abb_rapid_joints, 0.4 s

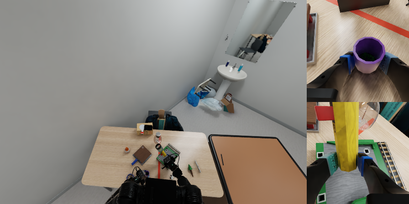R joints 2 22 -30 82 -3 4 4, 321 -74 90, 78 38 -49, 56 -77 30, 30. L joints 8 -33 31 62 0 -22 -34, 193 87 17, 50 -71 -49, -82 -57 0, 39. Camera -75 47 1195, 70 1 -72, 4 -100 2
T_ROB_R: MoveAbsJ [2.4,21.6,-29.9,81.9,-3.3,4.3,4.2], vmax, fine, tool0;
T_ROB_R: g_MoveTo 29.9;
T_ROB_L: MoveAbsJ [8.2,-32.7,31.1,62.5,0.0,-21.9,-33.8], vmax, fine, tool0;
T_ROB_L: g_MoveTo 38.7;

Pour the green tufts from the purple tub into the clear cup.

T_ROB_R: MoveAbsJ [-0.2,21.6,-29.4,86.5,3.8,9.2,2.8], vmax, fine, tool0;
T_ROB_R: g_MoveTo 0.0;
T_ROB_L: MoveAbsJ [11.6,-38.0,27.9,75.2,-4.7,-23.8,-26.3], vmax, fine, tool0;
T_ROB_L: g_MoveTo 0.0;
